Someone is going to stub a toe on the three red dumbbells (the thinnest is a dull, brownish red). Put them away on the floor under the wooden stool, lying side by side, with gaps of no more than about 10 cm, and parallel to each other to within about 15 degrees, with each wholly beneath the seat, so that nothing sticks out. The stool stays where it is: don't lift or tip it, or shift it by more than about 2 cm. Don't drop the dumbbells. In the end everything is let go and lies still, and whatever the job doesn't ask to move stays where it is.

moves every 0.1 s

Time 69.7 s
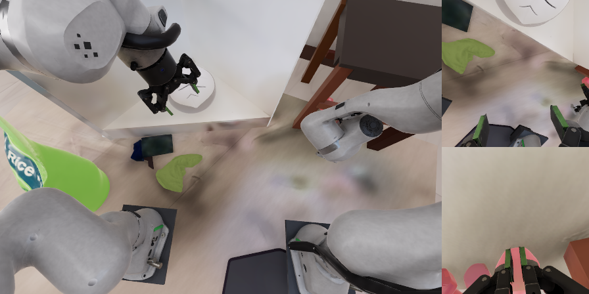C569 R616702340511593535405499532014e613550282 L474607321521598503576482563087e407520214

R506498517503500498500
R505498517503500499500
R504498514
R505498512
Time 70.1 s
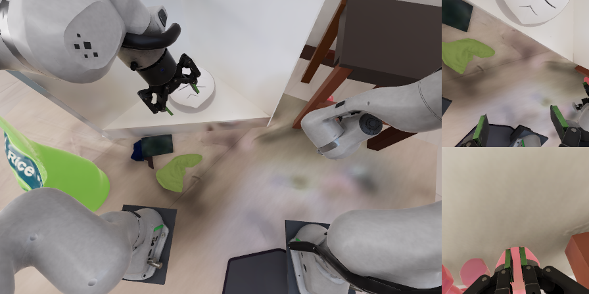C569 R617702343512592537405499532014e614551282 L474607321521598503576482563087e407520214

R505498512502500499500
R505498512
R505498513
R504498512502500498500
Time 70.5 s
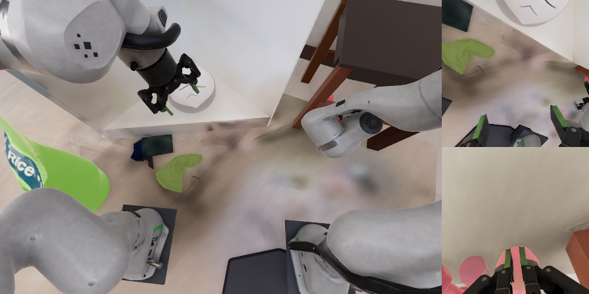C569 R618702345512592538405499532014e614552283 L474607321521598503576482563087e407520214

R504498511
R503499509
R503499506
R503499506
R503499506
R502499506
R503499506
R503499506
R502499506
R503499506
R503499506
R502499506
R503499506
R501496495500501500500
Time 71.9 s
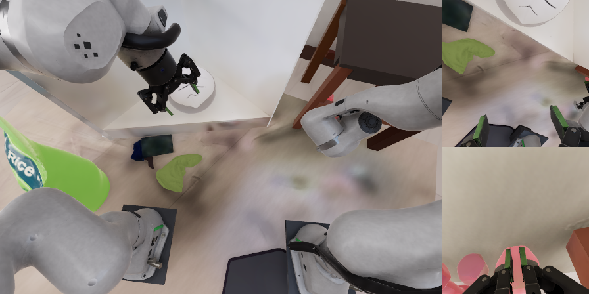C569 R618702346513591538405500532014e613552283 L474607321521598503576482563087e407520214

R498493484
R498486473498500501500
R498481469
R503474470498500501531
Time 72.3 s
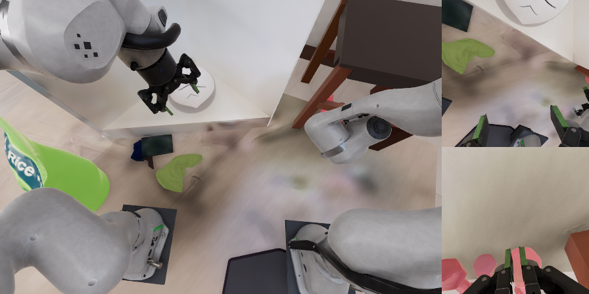C569 R618697337512592537405500532014e614546278 L474607321521598503576482563087e407520214

R504472468498500501531
R506465468498500501540
R507460470499500501540
R506465476499500501540
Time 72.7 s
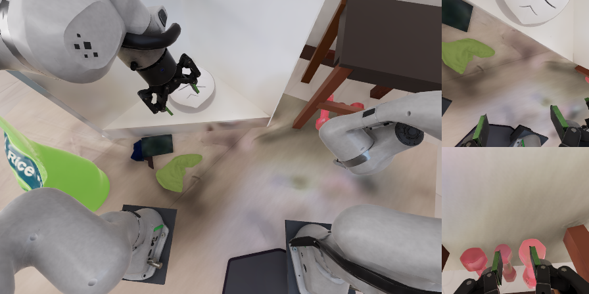C569 R621682323512593534405500532047e608530262 L474607321521598503576482563087e407520214

R504473483500500500540
R501487494500500500536
R499497498500500500527
R499501501500500501519e506502499
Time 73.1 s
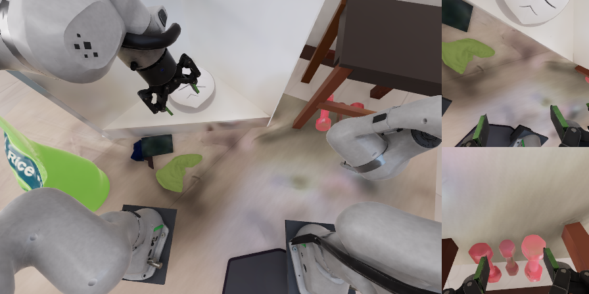C569 R621676320512593534405500532082e603524254 L474607321521598503576482563087e407520214

R500500501500500500510e506502499
hold
hold
hold
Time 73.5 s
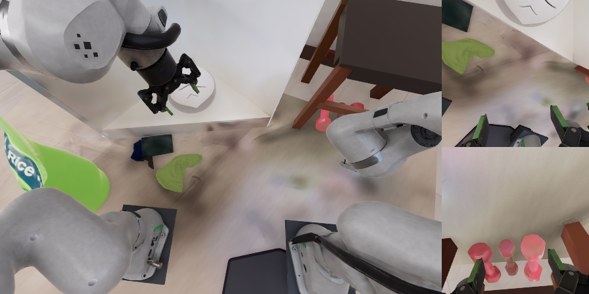C569 R621676320512593534405500532087e604525254 L474607321521598503576482563087e407520214

hold
hold
hold
hold
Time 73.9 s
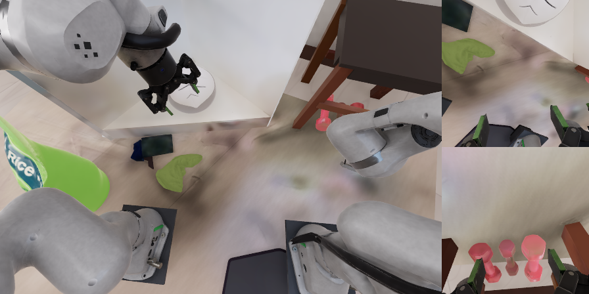C569 R621676320512593534405500532087e604525254 L474607321521598503576482563087e407520214

hold
hold
hold
hold
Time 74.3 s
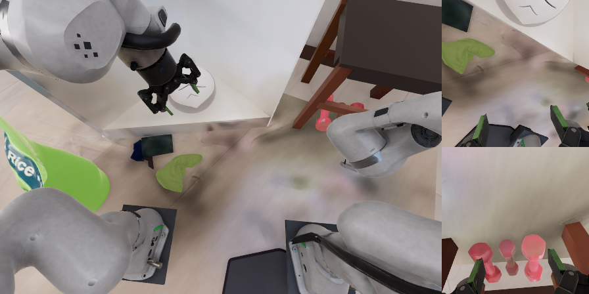C569 R621676320512593534405500532087e604525254 L474607321521598503576482563087e407520214

hold
hold
hold
hold
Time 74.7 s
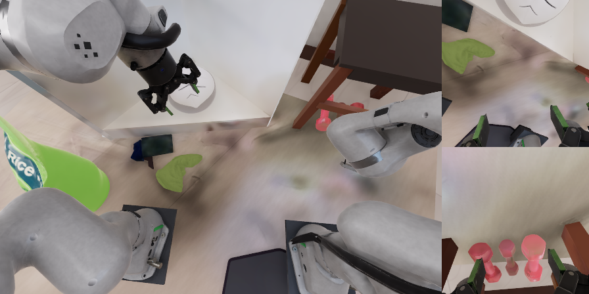C569 R621676320512593534405500532087e604525254 L474607321521598503576482563087e407520214

hold
hold
hold
hold
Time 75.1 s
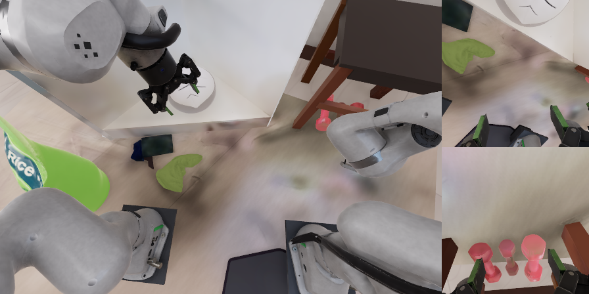C569 R621676320512593534405500532087e604525254 L474607321521598503576482563087e407520214

hold
hold
hold
hold
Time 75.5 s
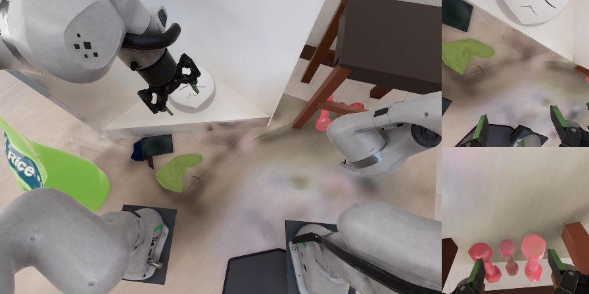C569 R621676320512593534405500532087e604525254 L474607321521598503576482563087e407520214

done
